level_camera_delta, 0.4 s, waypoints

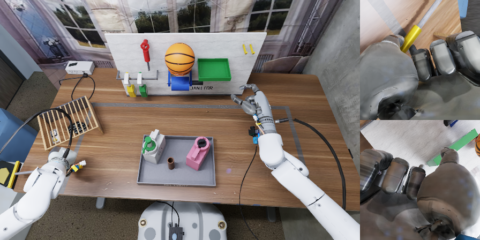R 227 622 505, -64 42 64, -71 0 -70, 45, tips -61 -132 236, -57 -186 238, -27 -138 139, -6 -140 136, 14 -147 129. L -476 810 262, -54 83 -15, -27 0 96, 15, tips -57 144 234, -58 170 236, -27 136 142, -7 138 139, 12 145 130. Camera 853, -1 85 52, 100 1 0

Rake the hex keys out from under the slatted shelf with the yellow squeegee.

R500500500500500500502i500500500 L500499499500500500485t500499500
